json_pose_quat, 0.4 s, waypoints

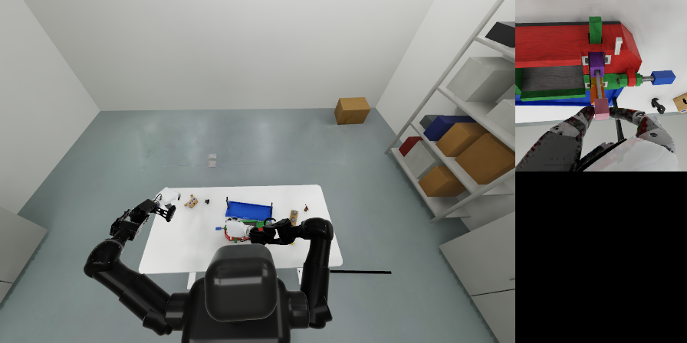R 381 50 130, 52 10 -85, -5 99 9, 13, tips -1 130 191, -1 165 211, -15 121 160, -37 126 155, -59 132 151. L 512 374 185, 19 -9 -98, 89 -41 21, 31, tips 6 103 200, 7 168 213, 18 115 159, 40 119 155, 62 123 151. Camera -51 -45 1141, 63 -3 -77, -3 -100 2
{"right": {"position": [0.381, 0.050, 0.130], "rotation": [0.270, -0.013, 0.961, 0.051], "gripper": 0.013, "thumb": [-0.001, 0.130, 0.191], "index": [-0.001, 0.165, 0.211], "middle": [-0.015, 0.121, 0.160], "ring": [-0.037, 0.126, 0.155], "little": [-0.059, 0.132, 0.151]}, "left": {"position": [0.512, 0.374, 0.185], "rotation": [0.089, 0.838, 0.536, 0.054], "gripper": 0.031, "thumb": [0.006, 0.103, 0.200], "index": [0.007, 0.168, 0.213], "middle": [0.018, 0.115, 0.159], "ring": [0.040, 0.119, 0.155], "little": [0.062, 0.123, 0.151]}}

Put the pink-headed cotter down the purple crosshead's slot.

{"right": {"position": [0.379, 0.047, 0.117], "rotation": [0.280, -0.013, 0.959, 0.050], "gripper": 0.000, "thumb": [-0.001, 0.129, 0.191]}, "left": {"rotation": [0.090, 0.838, 0.536, 0.053], "gripper": 0.035}}
